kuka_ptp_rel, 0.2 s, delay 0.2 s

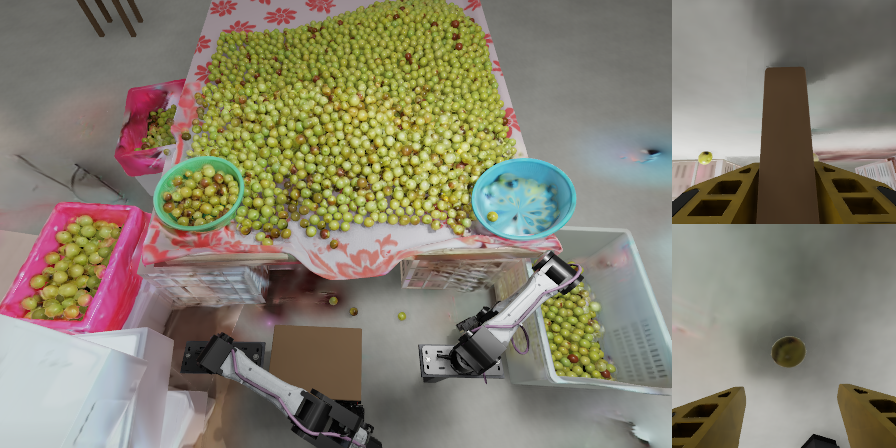R joints -49 169 41 38 0 14, 116 -445 76, 0 -1 -100, -89 -46 0, 58. L joints -118 179 102 -32 -34 58, -70 -22 74, 62 -2 -78, 3 100 0, 28. Camera -137 6 1364, 48 1 -88, 2 -100 -1

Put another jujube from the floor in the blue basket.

R: PTP_REL {A1 -0.09, A2 3.74, A3 2.49, A4 1.54, A5 0.00, A6 -0.19}
R: GRIP(57.7)
L: PTP_REL {A1 -0.05, A2 -0.07, A3 -0.26, A4 0.16, A5 0.01, A6 -0.05}
L: GRIP(17.3)
